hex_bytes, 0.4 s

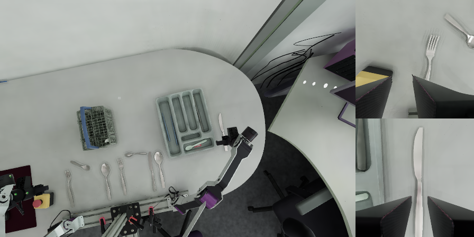R 279 1022 1, -3 97 23, 99 -1 17, 23. L -695 965 -267, 2 100 -8, 96 0 27, 25. Camera 1094, 0 99 10, 100 0 0

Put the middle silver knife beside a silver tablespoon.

7FA81F92B8227FA7EDB9F800800800800800800B58
